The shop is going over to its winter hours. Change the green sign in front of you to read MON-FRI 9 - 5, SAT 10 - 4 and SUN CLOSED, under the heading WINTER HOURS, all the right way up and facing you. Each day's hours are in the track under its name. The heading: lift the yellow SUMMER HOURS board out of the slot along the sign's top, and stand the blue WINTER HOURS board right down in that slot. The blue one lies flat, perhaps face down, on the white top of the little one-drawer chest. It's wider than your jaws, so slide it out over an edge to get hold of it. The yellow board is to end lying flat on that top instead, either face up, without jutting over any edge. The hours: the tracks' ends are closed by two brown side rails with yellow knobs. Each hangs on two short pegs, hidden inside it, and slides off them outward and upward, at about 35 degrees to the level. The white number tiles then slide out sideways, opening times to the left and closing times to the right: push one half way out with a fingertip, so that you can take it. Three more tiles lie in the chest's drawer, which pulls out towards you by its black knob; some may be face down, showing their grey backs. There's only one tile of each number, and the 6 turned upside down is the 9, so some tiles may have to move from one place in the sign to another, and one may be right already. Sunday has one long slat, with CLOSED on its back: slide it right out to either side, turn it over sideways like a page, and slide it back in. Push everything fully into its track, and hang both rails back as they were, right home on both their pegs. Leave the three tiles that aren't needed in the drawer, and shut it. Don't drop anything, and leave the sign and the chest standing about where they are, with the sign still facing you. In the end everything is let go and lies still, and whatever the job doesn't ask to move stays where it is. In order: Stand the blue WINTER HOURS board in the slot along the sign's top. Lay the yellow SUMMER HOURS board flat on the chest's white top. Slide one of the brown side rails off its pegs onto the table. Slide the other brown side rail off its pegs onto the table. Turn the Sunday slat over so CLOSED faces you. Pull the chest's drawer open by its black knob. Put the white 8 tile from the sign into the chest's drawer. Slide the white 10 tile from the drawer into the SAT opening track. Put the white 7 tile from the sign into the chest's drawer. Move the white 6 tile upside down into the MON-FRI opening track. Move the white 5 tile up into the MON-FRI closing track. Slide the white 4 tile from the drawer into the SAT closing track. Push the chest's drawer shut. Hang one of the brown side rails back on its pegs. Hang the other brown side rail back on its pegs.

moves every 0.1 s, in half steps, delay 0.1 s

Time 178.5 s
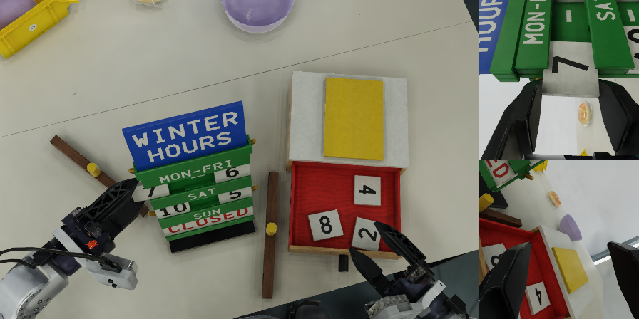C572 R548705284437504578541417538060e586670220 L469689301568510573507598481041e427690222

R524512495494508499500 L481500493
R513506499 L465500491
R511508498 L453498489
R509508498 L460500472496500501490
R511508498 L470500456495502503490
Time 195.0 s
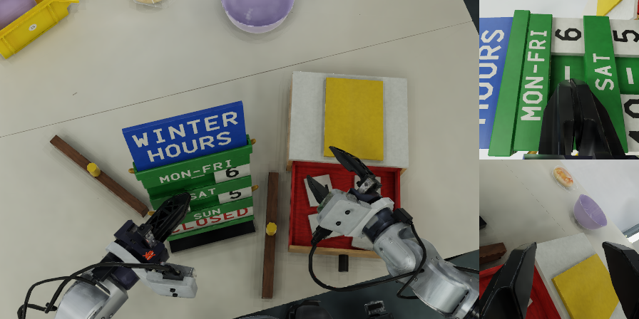C572 R531703311442521579550433555052e588681246 L484688298560512579509597478000e429695223

R471472483533466483505
R473472483533466483500
R473472483533466483500
R475474484533466483500
R475472486533468483500
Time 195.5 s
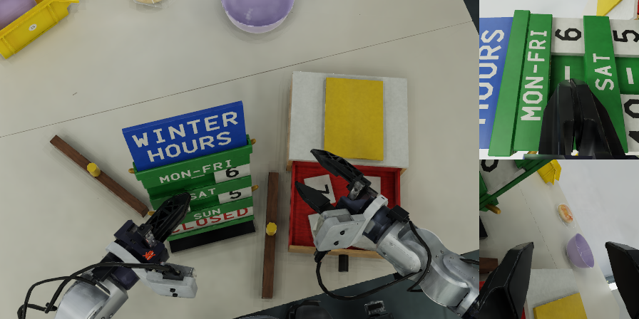C572 R525697308425511565528416547057e588678247 L484688298560512579509597478000e429695223

R477474486531468483500
R477476486531468483500
R479476487531468483500
R478478489531468483500
R482482489527470484500
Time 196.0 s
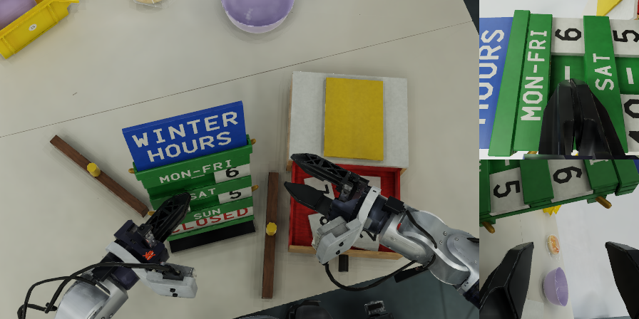C572 R519690307412507547507404528057e588677251 L484688298560512579509597478000e429695223

R486486490522474485500
R495494495511486490500
R500498500505496495500
R503500505
R503498505
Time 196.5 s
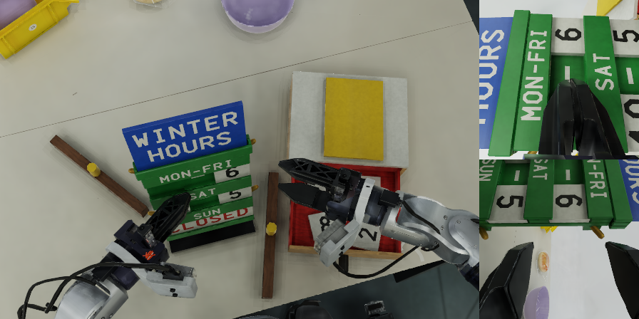C572 R517689305407509537498402519057e587676254 L484688298560512579509597478000e429695223

R503496505
R503494505
R503492505
R501494504
R501496502
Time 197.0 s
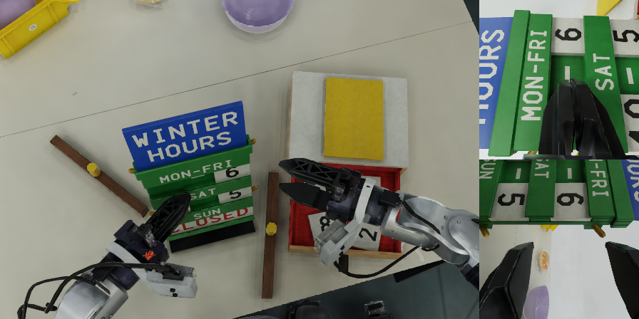C572 R517688306408509537498402518057e587676254 L484688298560512579509597478000e429695224

hold
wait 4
L506502508501500502500
L515504516
L526508529503500505500
L529516540502498507500
